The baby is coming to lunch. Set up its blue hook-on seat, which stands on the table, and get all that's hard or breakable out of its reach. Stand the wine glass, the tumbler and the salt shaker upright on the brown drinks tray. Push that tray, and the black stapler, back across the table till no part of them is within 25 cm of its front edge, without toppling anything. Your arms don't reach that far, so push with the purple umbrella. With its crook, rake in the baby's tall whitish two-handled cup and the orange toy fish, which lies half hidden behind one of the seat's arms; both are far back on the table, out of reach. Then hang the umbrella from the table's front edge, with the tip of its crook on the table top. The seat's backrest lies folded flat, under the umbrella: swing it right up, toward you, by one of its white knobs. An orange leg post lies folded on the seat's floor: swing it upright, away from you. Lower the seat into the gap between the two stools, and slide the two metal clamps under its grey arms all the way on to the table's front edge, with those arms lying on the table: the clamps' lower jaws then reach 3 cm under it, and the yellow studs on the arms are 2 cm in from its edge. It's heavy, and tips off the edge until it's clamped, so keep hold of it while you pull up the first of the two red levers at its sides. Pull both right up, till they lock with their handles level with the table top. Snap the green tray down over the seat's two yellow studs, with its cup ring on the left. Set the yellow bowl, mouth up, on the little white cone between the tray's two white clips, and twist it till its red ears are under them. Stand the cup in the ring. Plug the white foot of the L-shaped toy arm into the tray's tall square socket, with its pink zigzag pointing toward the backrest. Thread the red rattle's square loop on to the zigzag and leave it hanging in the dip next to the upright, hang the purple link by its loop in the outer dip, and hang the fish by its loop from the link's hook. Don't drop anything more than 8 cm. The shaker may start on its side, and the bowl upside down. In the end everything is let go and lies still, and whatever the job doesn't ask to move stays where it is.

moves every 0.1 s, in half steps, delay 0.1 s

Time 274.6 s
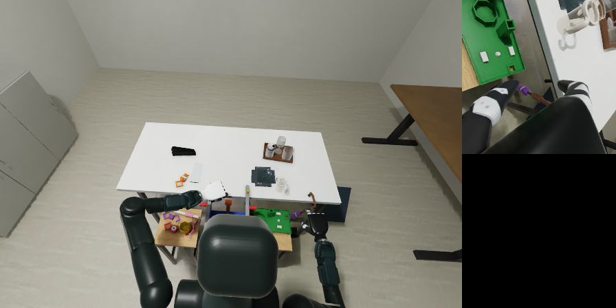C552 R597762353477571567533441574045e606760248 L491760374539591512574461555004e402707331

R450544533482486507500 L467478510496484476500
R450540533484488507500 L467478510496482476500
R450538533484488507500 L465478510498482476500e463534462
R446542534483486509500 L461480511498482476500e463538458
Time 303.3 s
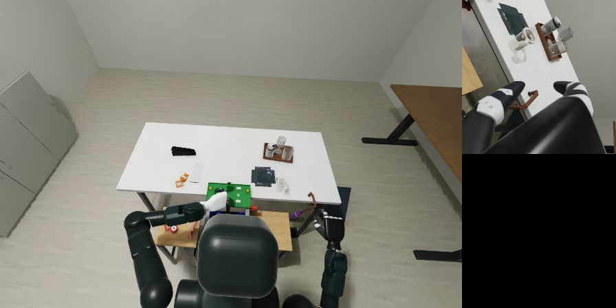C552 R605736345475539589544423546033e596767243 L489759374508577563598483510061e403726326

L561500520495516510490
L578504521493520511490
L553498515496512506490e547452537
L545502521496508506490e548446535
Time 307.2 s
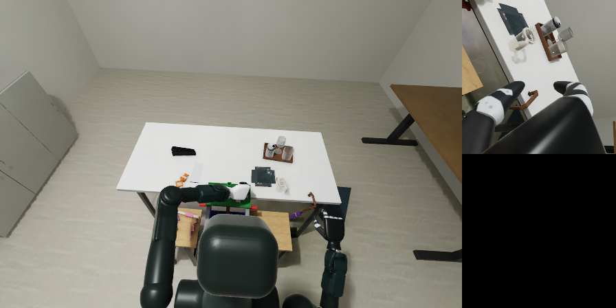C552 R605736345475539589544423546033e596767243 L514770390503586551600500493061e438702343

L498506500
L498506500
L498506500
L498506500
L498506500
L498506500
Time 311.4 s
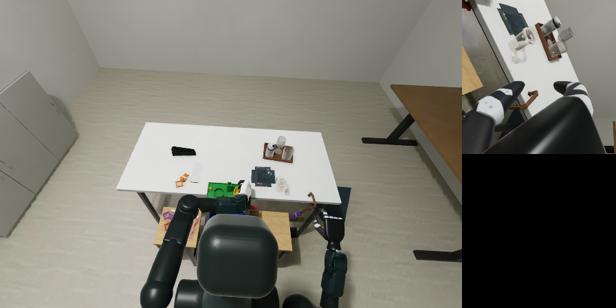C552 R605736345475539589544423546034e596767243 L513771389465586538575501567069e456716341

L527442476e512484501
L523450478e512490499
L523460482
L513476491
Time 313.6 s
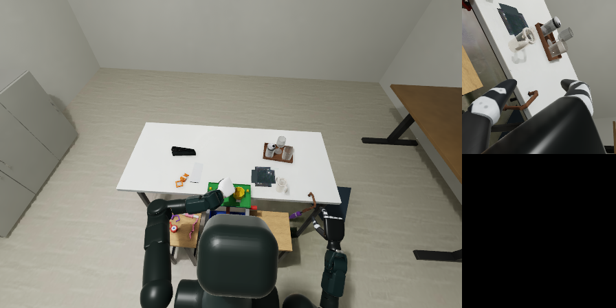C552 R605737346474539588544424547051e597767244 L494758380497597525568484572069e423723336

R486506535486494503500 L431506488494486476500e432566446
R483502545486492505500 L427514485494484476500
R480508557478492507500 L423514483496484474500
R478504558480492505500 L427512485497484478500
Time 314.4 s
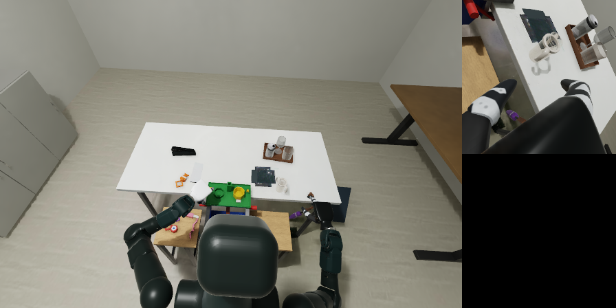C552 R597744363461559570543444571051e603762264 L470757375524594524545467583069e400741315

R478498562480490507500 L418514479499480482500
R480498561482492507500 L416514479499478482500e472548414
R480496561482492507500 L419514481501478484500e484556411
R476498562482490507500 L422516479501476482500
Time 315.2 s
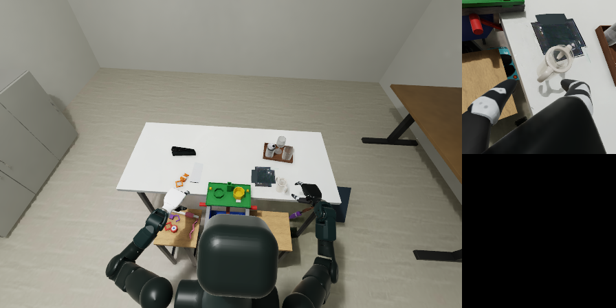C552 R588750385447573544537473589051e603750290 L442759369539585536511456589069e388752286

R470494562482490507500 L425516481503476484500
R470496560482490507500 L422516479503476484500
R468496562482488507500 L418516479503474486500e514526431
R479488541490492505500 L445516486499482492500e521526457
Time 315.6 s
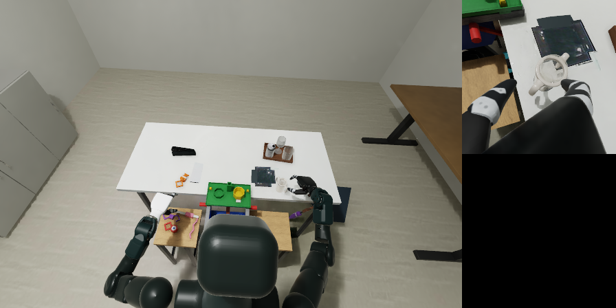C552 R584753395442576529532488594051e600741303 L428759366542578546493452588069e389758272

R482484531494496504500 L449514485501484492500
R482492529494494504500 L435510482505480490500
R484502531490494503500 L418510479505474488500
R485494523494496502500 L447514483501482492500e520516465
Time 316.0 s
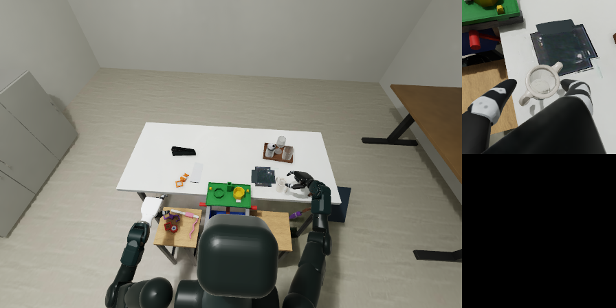C552 R582754401439576522529496596051e596734311 L417759363541573554479450584069e392761264

R489486515 L449512483504484494500e522518466
R496492504 L445508482506484494500
L439508480504482494500
L449510481504486494500
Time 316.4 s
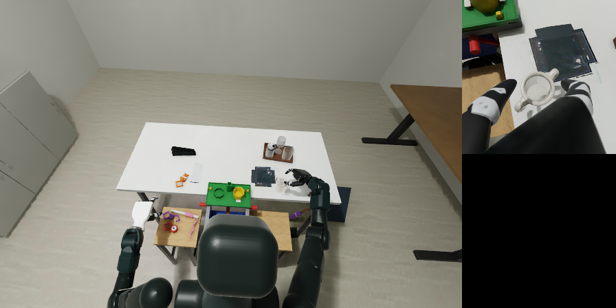C552 R581752404437575520528498596051e594730315 L407759361539569561468448579069e395764257

L463508486504488496500
L469508488500490498500e515508485
L473506490500492498500
L475504492502494498500
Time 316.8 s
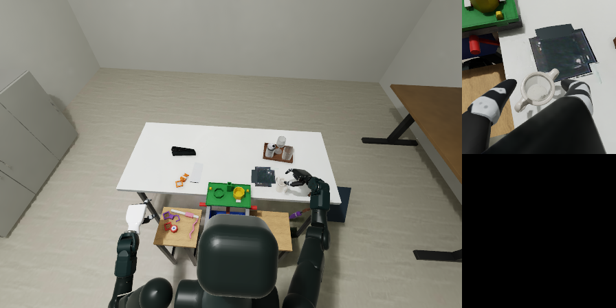C552 R581752404437575520528498596051e594730315 L401759358537566565461447575069e396764253

L477506491502494500500
Re510496495 L480506493
Re510494495 L482506493500496500500
R508498501 L482506493500494498500
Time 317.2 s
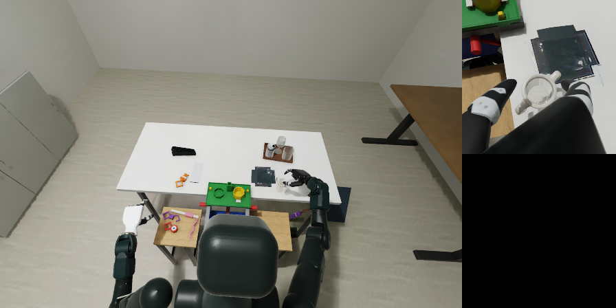C552 R579753403437576519526498596051e595730315 L398760357535565567459446573069e397765252

R506498502 L486504493
L490504495
L492504499
L494504498
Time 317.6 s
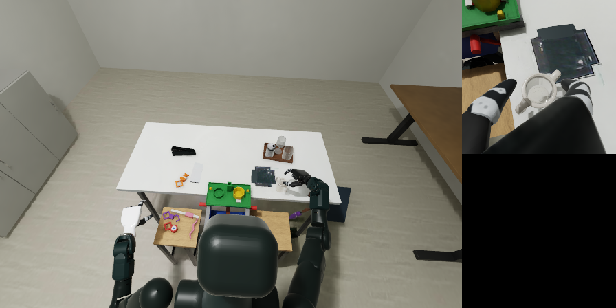C552 R580753404438576519527498596051e595730315 L396760357534565568457446573069e397765251

L496504498
L496504498
L496504498
L496504498
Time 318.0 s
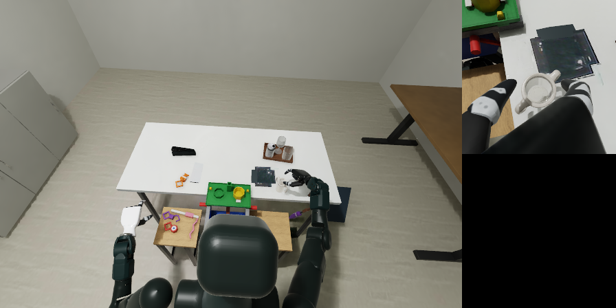C552 R580753404437575520527498596051e595730315 L396760357534565568457446573069e397765251

hold
hold
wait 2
R498516502
R498530502
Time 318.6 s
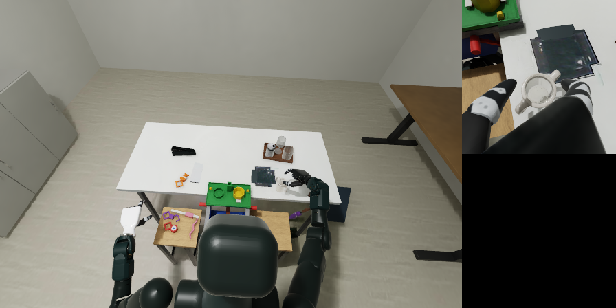C552 R580753404437575520528497596052e595730315 L395760356534565568457446573069e397765251

R496534498498498498500
R492530497
R492526499500496498500
R492522501
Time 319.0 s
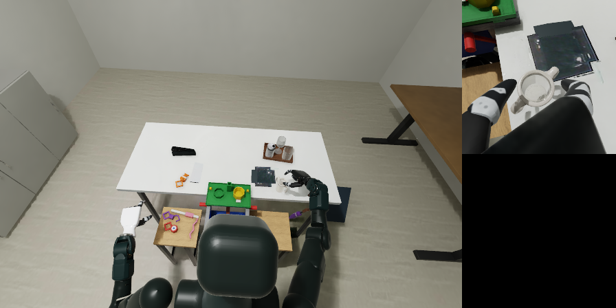C552 R580756405438575521528497596052e595730315 L395760356534565568457446573069e397765251

R492522501
R492520499500496500500
R492520499
R492518501
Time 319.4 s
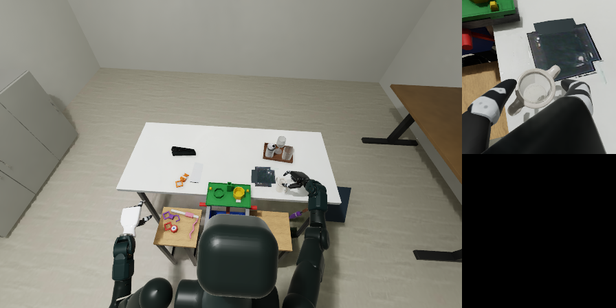C552 R580760405437575521527496596052e594731315 L395760356534565568457446573069e397765251

R494512500500496498461
R494504498500496498461e502492502
R496502498500498498484
R500502498500500500484
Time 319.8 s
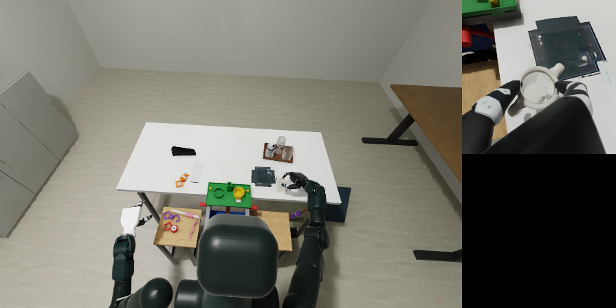C552 R579762405437576519525496597037e593731315 L395760356534565568457446573069e397765251

R500502500500500500484
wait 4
R502472500 L504484504508502497500
R504448500 L509468507516502495500
R492436497502496498490 L512452507523504490500
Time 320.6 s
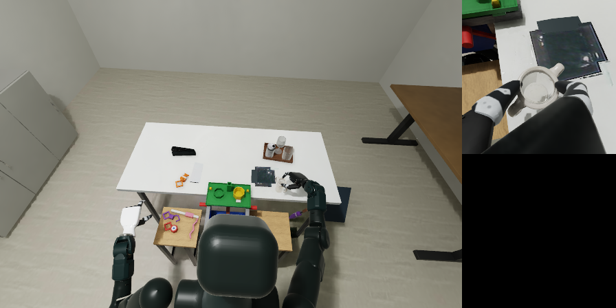C552 R578761404438576518525498597037e594730315 L396759357535562570456445571069e398765251

R482432497506494496490 L515444509527506488500
R455448493509488491490 L511450507523504488500
R437468488511484487490 L509456507519502491500
R433482484509482485490 L509462507518502493500
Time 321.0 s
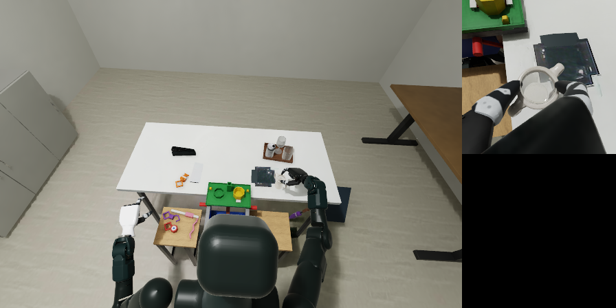C552 R573749403440578519520492598037e595730315 L398750358541548577454438563069e400767251

R433486484507486489490 L508468505516504493500
R429478491508488493490 L508476503512502495500
R427470493510488493490 L504482504508500495500
R445478494506490496490 L504484504506502498500
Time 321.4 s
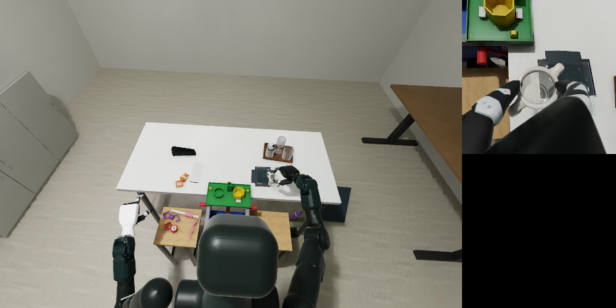C552 R561745401445581519510485598037e593732315 L399745359544540581452434558069e401768252

R444476496506492498490 L502488502
R438472496506492498490 L502492502
R426466497508490499490 L502496502
R446476498504494500490 L502496502
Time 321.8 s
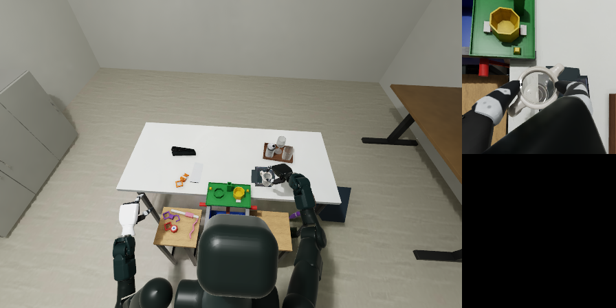C552 R551741400446582519505480598037e590732316 L399744359544538581452434557069e402768253

R446478498502494502490 L502494502
R436476498502494502490 L500496500
R424468499504494502490
R440476498502494502490
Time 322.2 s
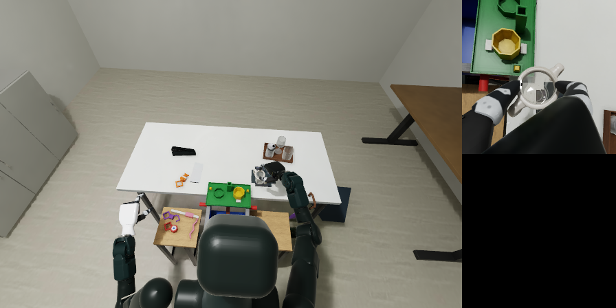C552 R540737400445581519502478598037e586732319 L399743359545538581452433557069e402768253

R440478496500494502490
R434478496500496502490e471486518
R422472497500494504490
R442474498502494504490
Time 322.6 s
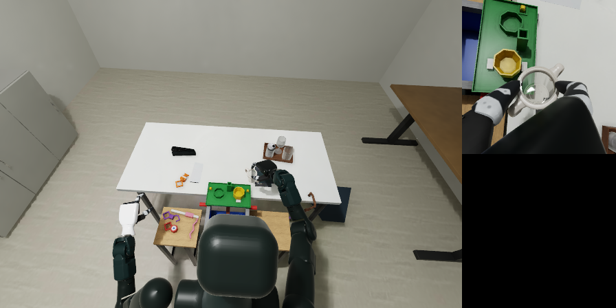C552 R529734400444581518500478598037e580731322 L399743359545538581452433557069e402768253

R442478498498496504490
R432484496494496502490
R420482495492496505490
R440486496
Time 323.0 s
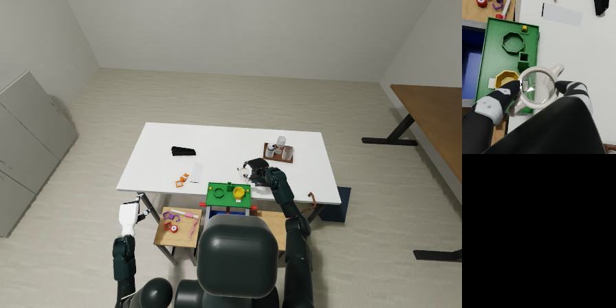C552 R518730400442580515498480598037e574728325 L399743359545538581452433557069e402768253

R437490494494496502490
R429496493490498501490
R419494491488498501490
R435492490494496500490
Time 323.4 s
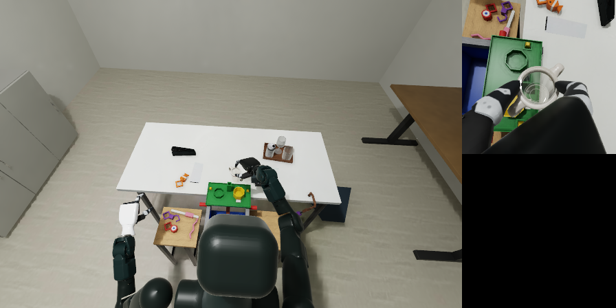C552 R507730399440580511498486599037e566726328 L399743359545538581452433557069e402768253

R437500488490498499490
R431516484482500497490e434492506
R423518483480500497490e422488507
R433510482486498501490
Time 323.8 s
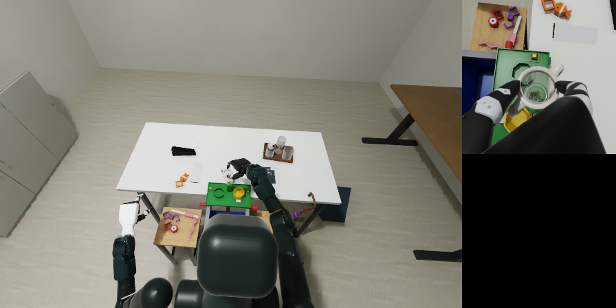C552 R497732398443582504499494600037e556724330 L399743359545538581452433557069e402768253

R451520481486500499490
R465532484484504495490
R471536486482506493490
R475530488484504495490
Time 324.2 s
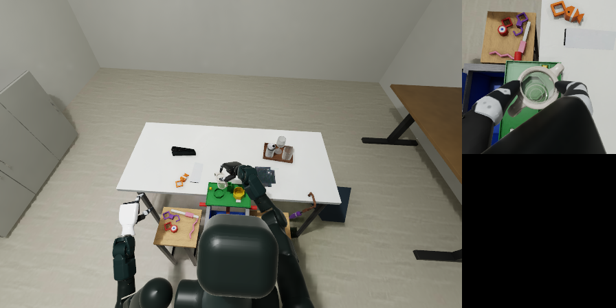C552 R489737395444582497501505600038e548723330 L399743359545538581452433557069e402768253

R479516489492500499490
R489514493494500498490
R496518494494502496490e482508495
R498518494492504497490e482510495
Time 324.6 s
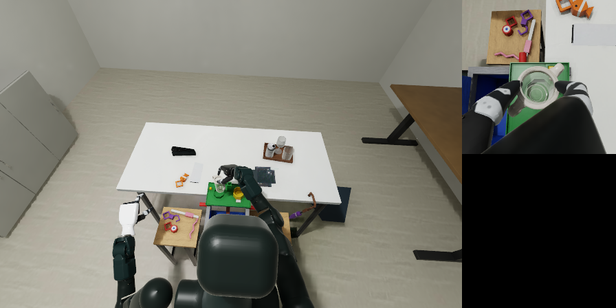C552 R487741394446584493503510599038e545723330 L399743359545538581452433557069e402768253

R491518489492500501490
R493518490494500498490
R498516494494502498490
R500518494494502498490
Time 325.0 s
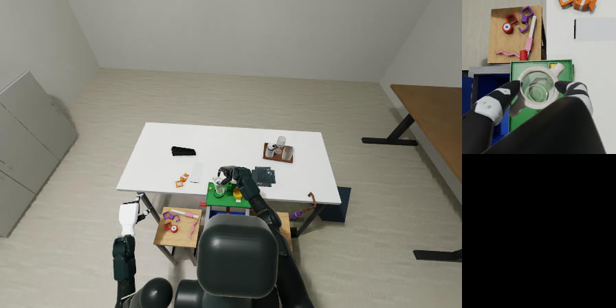C552 R486743394447584491504514599038e543724329 L399743359545538581452433557069e402768253

R498512494
R500508496
R500504498
hold
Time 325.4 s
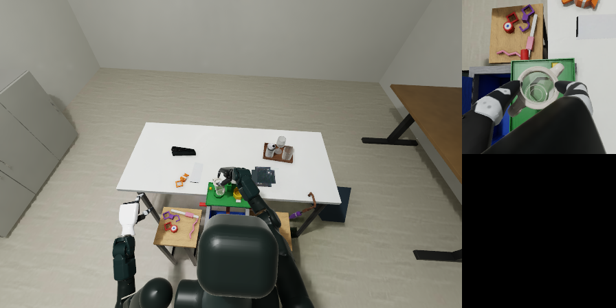C552 R486745393447584490505515599038e542724329 L399743359545538581452433557069e402768253

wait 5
R494508500500496502490
R488514503502494506490
R488520503502494506490
R492526503
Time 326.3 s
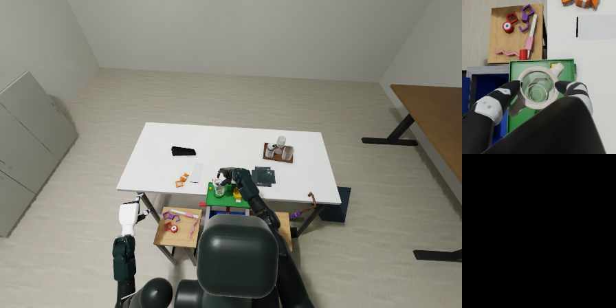C552 R485747394446584490504515599038e542725329 L399743359545538581452433557070e402768253

R489518509
R485504513
R496502504508500503490
R508502495517500509490
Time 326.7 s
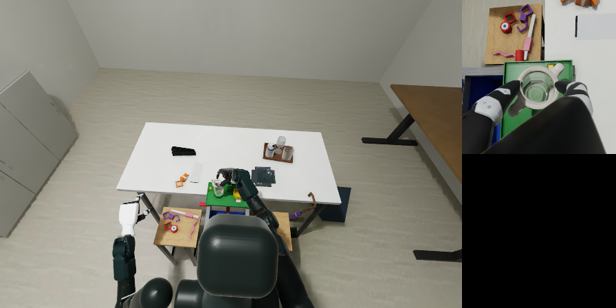C552 R484750395445583489503515599038e540726328 L399743359545538581452433557070e402768253

R515508489521500513490
R519518485521502513490e519582461
R515516491513502509490e506562468
R507520486511500507490
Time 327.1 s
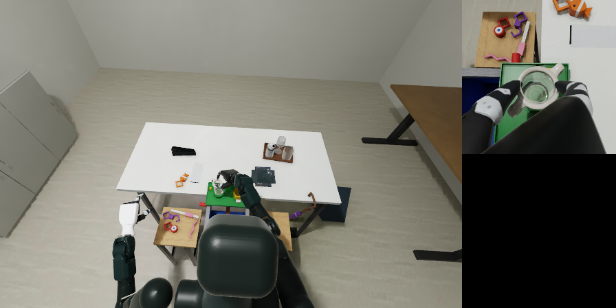C552 R485750393439579499502503600038e544736324 L399743359545538581452433557070e402768253

R505510486513498509490
R507508486515498509490
R507514489508500505490
R503518492
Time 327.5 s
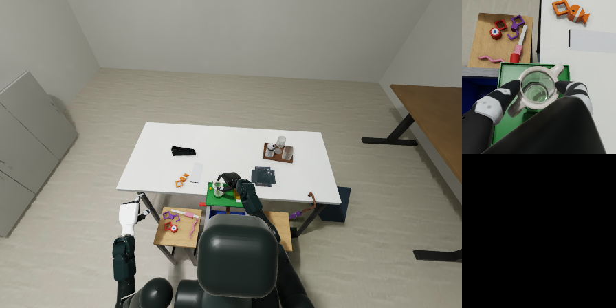C552 R486752391435576505502495600038e545744319 L399743359545538581452433557070e402768253

R502516494502498502490e489520483
R500506498e487514489
R496506496
R496502496
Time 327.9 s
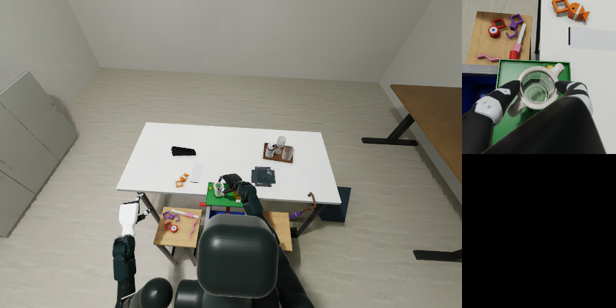C552 R487754391435575506502493600038e544747317 L399743359545538581452433557070e402768253

hold
hold
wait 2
R500500500502500500523
R500500500502500500523
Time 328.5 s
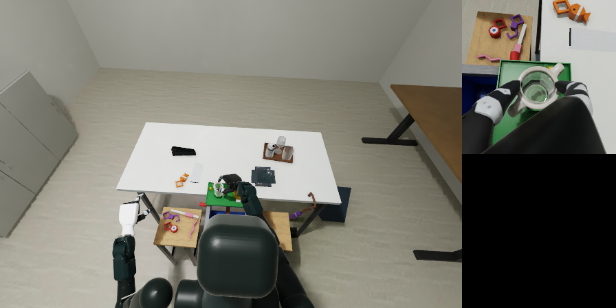C552 R487754390434575506502493600038e544747317 L399743359545538581452433557070e402768253

R500500500500500500511
hold
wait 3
R510480501
R518462501
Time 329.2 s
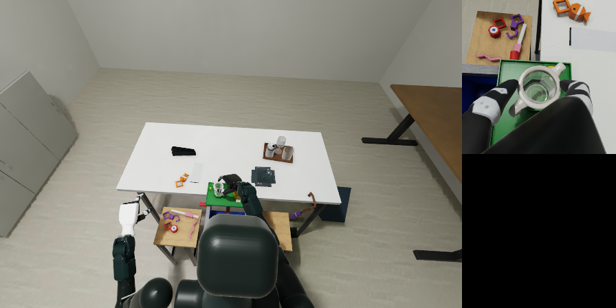C552 R487754390435575506501493600048e544747317 L399743359545538581452433557070e402768253

R526448502
R530440504
R528448502
R524456502
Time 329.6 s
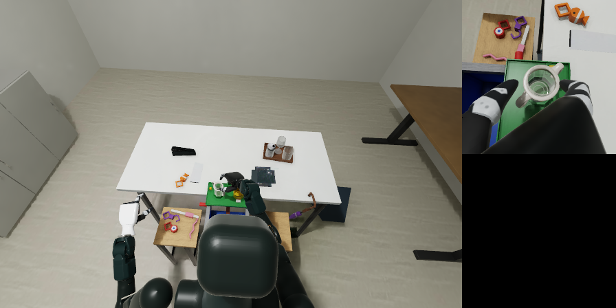C552 R490746389435576505500494600048e546744319 L399743359545538581452433557070e402768253

R514476503e500494504
R508488503e496498500
hold
R498500496
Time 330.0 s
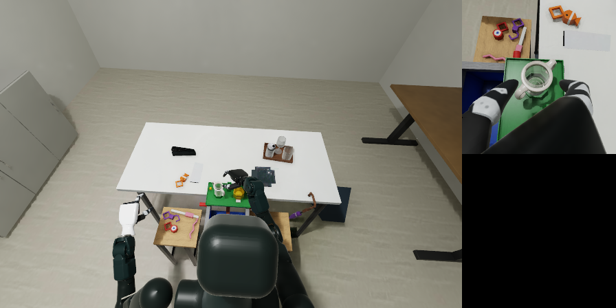C552 R494741390434575507503493600048e547743320 L399743359545538581452433557070e402768253

hold
hold
hold
hold
R527504490508504503500 L514520507492504507471
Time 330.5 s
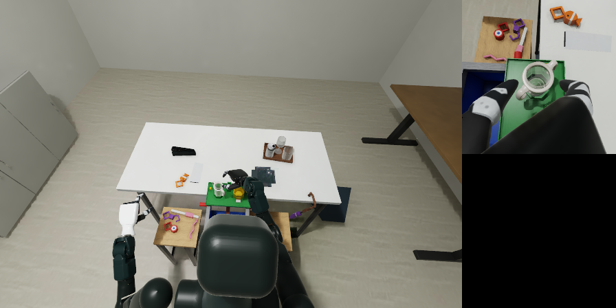C552 R494741390434575506502494600048e548744320 L399743359545538581452433557070e402768253

R555508480516508507500 L527542512485506515471
R574518473517510509500 L535554514481510517489
R586526472514514507500 L539554513481512517500
R584526472514514505500 L535552514483510517500
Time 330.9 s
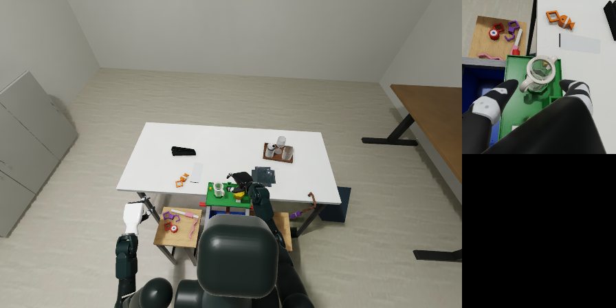C552 R501740385431570517505482598048e552751314 L403750360543548576460435564043e401768254

R580522471514512503500 L535552514483510517500
R582522469512512503500 L537552514481510517500
R580520469512512503500 L535550514481510517500
R578520469512512501500 L535548514483510517500
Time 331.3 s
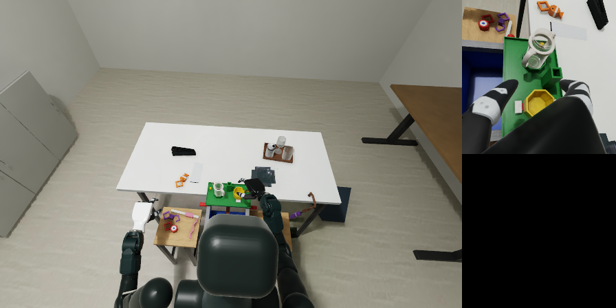C552 R515742380430566529514472595048e560760304 L409761363541562567472439574043e400767256

R578520469510512499500 L535550514483510517500
R578520469510514499500 L537550514483512517500
R578518469510514497500 L537550514483512517500
R576518467508512495500 L535550516483510517500
